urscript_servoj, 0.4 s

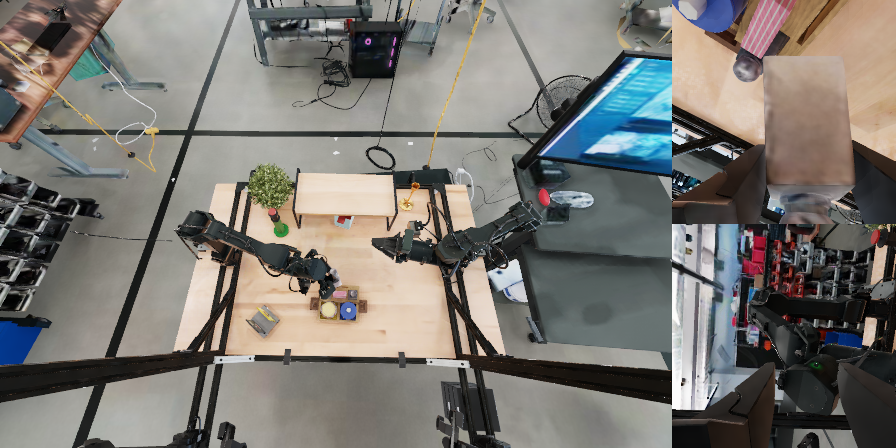R joints 27 64 60 -2 40 88, -59 -93 386, 24 97 -10, 11 -12 -99, 30. L joints -16 96 68 -21 -13 136, -97 24 153, 3 -67 -74, 85 41 -34, 35. Camera -302 11 1037, 42 1 -91, 1 -100 0
servoj([0.4776, 1.1250, 1.0537, -0.0414, 0.6928, 1.5299]) # right
rq_move(160) # right
servoj([-0.2794, 1.6710, 1.1814, -0.3680, -0.2269, 2.3654]) # left
rq_move(143) # left

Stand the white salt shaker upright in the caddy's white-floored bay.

rq_move(164) # right
servoj([-0.3533, 1.6405, 1.1330, -0.3723, -0.2413, 2.6533]) # left
rq_move(179) # left
